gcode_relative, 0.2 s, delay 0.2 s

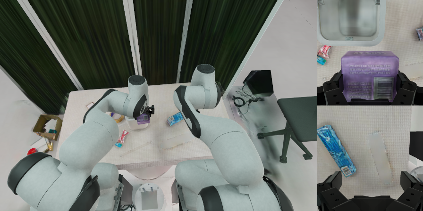R 330 -246 299, -2 0 -100, -100 -2 2, 85. L 332 29 245, 0 0 -100, 15 -99 0, 66. Camera -141 -44 1125, 53 -2 -85, -3 -100 0

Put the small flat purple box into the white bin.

T2 G91 G1 X18.1 Y12.6 Z-1.9 A-0.2 B0.3 C0.1 S65.9
